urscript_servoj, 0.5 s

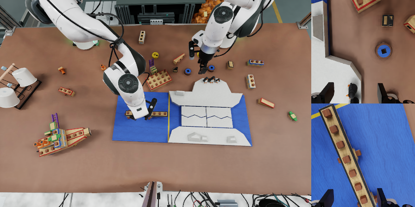R joints 26 44 15 -75 -11 117 -25, 587 -75 128, -2 0 -100, 93 -37 -2, 70. L joints -14 -14 -24 -150 -6 137 59, 336 274 173, 0 0 -100, -100 3 0, 69. Camera 826 30 936, -33 -2 -94, 0 100 -2
servoj([0.4599, 0.7718, 0.2686, -1.3038, -0.1896, 2.0337, -0.4413]) # right
rq_move(56) # right
servoj([-0.2520, -0.2451, -0.4144, -2.6192, -0.1096, 2.3904, 1.0288]) # left
rq_move(57) # left

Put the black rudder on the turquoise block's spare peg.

servoj([0.4135, 0.7253, 0.3233, -1.3709, -0.2469, 2.0532, -0.7555]) # right
rq_move(91) # right
rq_move(54) # left
